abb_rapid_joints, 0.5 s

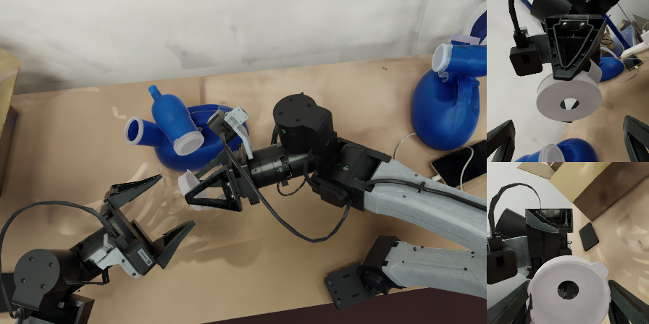R joints 33 65 45 0 -47 32, 213 -22 267, 13 96 -23, 65 -26 -71, 62. L joints -36 72 20 64 41 30, 206 25 253, 22 -96 15, -75 -26 -61, 88. Camera 3 1 803, 38 -17 -91, -36 -93 3
T_ROB_R: MoveAbsJ [33.1,64.8,44.7,0.2,-47.2,32.4], vmax, fine, tool0;
T_ROB_R: g_MoveTo 62.0;
T_ROB_L: MoveAbsJ [-35.6,72.4,19.6,64.1,41.0,30.2], vmax, fine, tool0;
T_ROB_L: g_MoveTo 88.2;

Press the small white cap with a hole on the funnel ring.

T_ROB_R: MoveAbsJ [33.2,65.1,43.9,2.5,-46.7,32.4], vmax, fine, tool0;
T_ROB_R: g_MoveTo 21.3;
T_ROB_L: g_MoveTo 88.7;
